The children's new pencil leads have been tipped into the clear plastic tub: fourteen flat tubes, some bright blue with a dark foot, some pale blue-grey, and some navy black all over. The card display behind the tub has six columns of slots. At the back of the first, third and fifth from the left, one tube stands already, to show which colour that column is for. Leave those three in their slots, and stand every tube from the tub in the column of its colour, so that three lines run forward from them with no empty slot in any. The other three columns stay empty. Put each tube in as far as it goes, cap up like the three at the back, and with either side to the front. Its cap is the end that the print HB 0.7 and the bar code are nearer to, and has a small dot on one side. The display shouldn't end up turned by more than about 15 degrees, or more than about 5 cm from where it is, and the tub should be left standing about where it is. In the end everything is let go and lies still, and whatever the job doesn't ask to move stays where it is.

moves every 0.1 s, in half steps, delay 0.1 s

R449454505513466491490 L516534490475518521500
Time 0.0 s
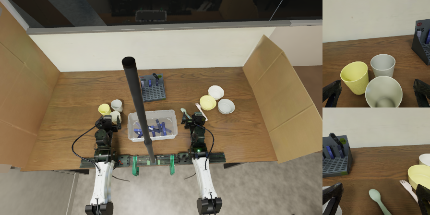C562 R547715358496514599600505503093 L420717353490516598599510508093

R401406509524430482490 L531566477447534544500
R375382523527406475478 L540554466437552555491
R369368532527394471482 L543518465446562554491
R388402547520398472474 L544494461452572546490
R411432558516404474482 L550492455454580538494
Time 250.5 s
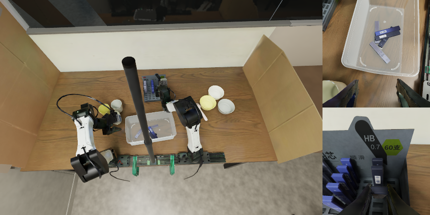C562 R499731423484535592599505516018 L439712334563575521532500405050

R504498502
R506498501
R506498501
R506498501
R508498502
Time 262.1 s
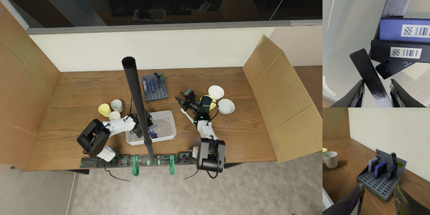C562 R524697379427510567566489574039 L464753338501599513560510421033

L488504503501500507492
L487504505503500508492
L484504506503500508492
L484502506503500508492
L484502506505498509492
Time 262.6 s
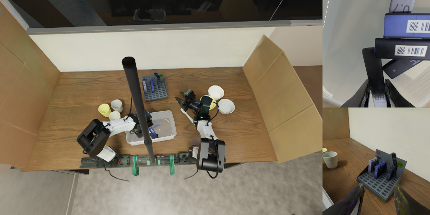C562 R524697379427510567566489574039 L465754338502599511560508421020

L484502506505498509492
L484502506505498509492
L486502507505498509495
L486502507505498509506
L486502507505498509500
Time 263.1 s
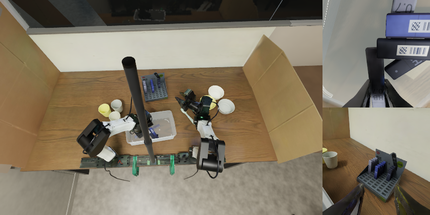C562 R524697379427510567566489574039 L465754338502599511560508421018

L486502507505498509500
L490488508506498507500
L493472510508498506500
L485456500501498512500
L477440487495498515500
L524410505493478490500
L571388527498456466500
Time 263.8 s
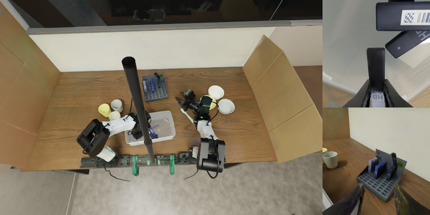C562 R524697379427510567566489574039 L458752333490599504559509420018

L595390537496428452500
L595402529488412446500
L582416518476404447500
L578422512466402449500
L576424513458402452500
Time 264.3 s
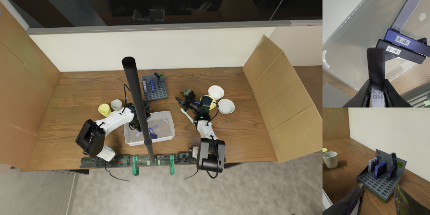C562 R524697379427510567566489574039 L468737337510599494588489454018

L576426513453402454500
R479504484501494498500 L572424516450404455500
R457508469500486496500 L569418517445406457500
R427508444503476493500 L565412521441408457500
R405508425506466492500 L563406525438410458500
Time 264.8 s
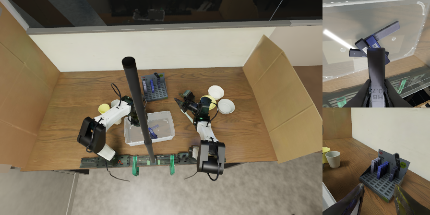C562 R521698376424511564563488577039 L476729340538591481592466519018

R401508410508462493505 L558400527433414460500
R405510405510462493505 L555394530429416458500
R415512403510462493500 L547396537433424460500
R424514403509464495500 L539398540436432462500
R443510418508470497500 L529408538453450469500
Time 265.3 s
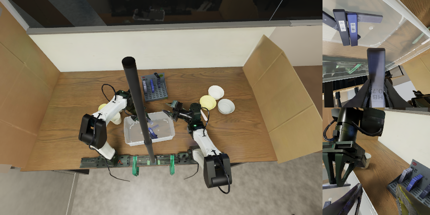C562 R502698356410510542540480590043 L481719346565572476559472576018

R456510433505476498500 L522420534466464473500
R473510463502486496500 L520436523481478478500
R484510482499492497500 L518446513491488482500
R492508494 L518452508498494486500
R494508495 L516456508501496487500
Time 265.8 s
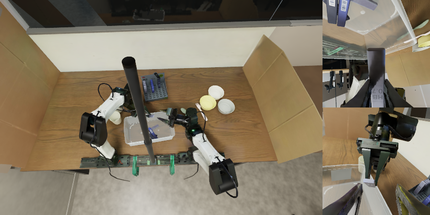C562 R496698347405509531529476593043 L482713350575562477541484590018

R494508495 L515458509501498487500
R494508495 L515458507501498487500
R495508497 L513464506502500490500
R498508499 L508476502
R498506499 L504486500
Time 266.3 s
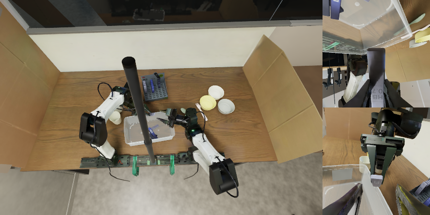C562 R495699346405509530527476593043 L484709351578559478539482590018

R498504499 L503492499
hold
hold
hold
hold
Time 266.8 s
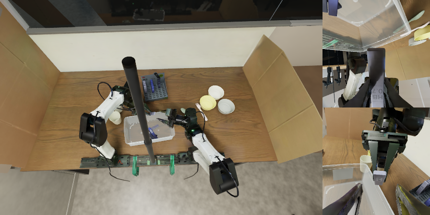C562 R495699346405510530527476593043 L484708352578558478539482590018

hold
R493478515508506512500
R484454530518514524500
R475488526501512518500
R469534519478508510500
R474544514475504502500
R477528511482502501500
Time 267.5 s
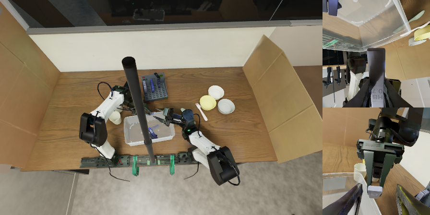C562 R489698348405501532531473591043 L484708352578558478539482590018

R483508508490502502500
R484498506495500502500
R490492507
R497486507
R499480506
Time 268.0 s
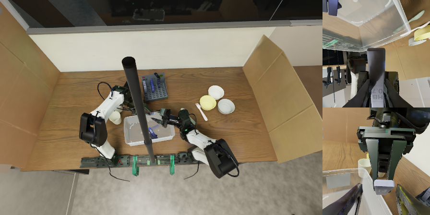C562 R486703349405505532530479593043 L484708352578558478539482590018

R497480505502502505500
R497480505502502505500
R499480506
R499482506502500505491
R498484504503500503491
R498488504501500503482
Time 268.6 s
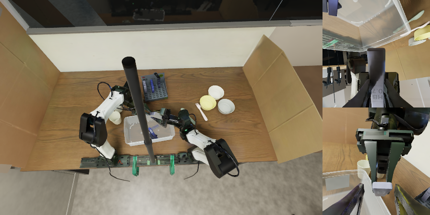C562 R486702349405504532531479593037 L484708352578558478539482590018

R498490504502500501482
R499494502502500501482
R499496502500500500486
R500498500500500500487
R500498500500500500492
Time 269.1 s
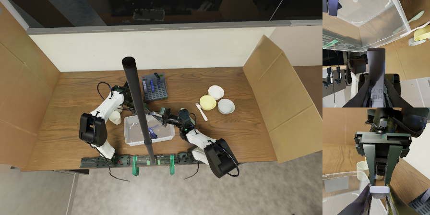C562 R486701349405503532531479593018 L484708352578558478539482590018

R500498500500500500492
R500498500500500500492
hold
hold
hold
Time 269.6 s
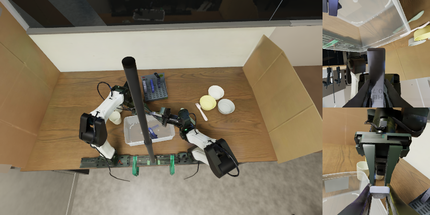C562 R486701349405503532531480593018 L484708352578558478539482590018

L500502500500500500523
L500502500500500500523
L500502500500500500512
hold
hold
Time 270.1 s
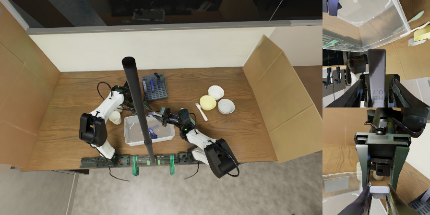C562 R486701350405503532531479593018 L484708352578558478539482590040

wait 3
L481492498514512498500
L463484498529524496500
L442480506561538491500
L428486517591546485500
R505510546482522501490 L421494508605554487500
R506518591464544501490 L421500494610560491500
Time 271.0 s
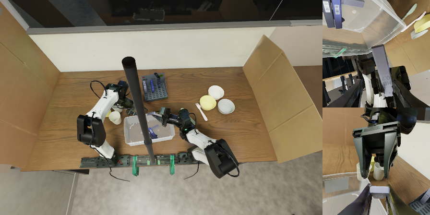C562 R486701350406503533532480593018 L475704352578560483550458576040

R503520631453560502490 L425512481607564497505
R496518650452568504490 L429520478606566500505
R497520655454572505490 L431522473603568506500
R499528654455574506490 L435522470602570508500
R503534645462574507490 L437522469602572512500
